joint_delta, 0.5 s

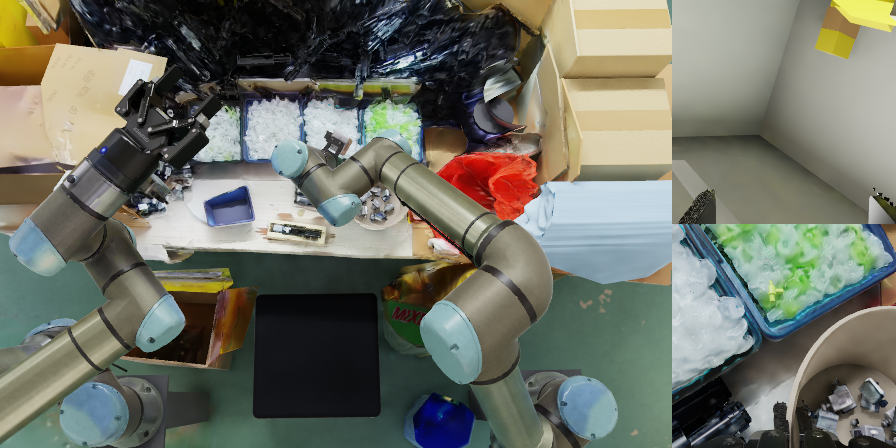R joints 128 -51 78 -111 -117 -104, 533 -37 69, 20 -43 -88, -60 -77 23, 6. L joints 37 -110 113 -193 -82 -15, 434 190 690, 72 -68 16, 69 66 -29, 87. Camera 22 8 1396, 29 0 -96, -1 -100 0

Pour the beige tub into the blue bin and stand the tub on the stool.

R501488485525503505494 L500500500500500500501
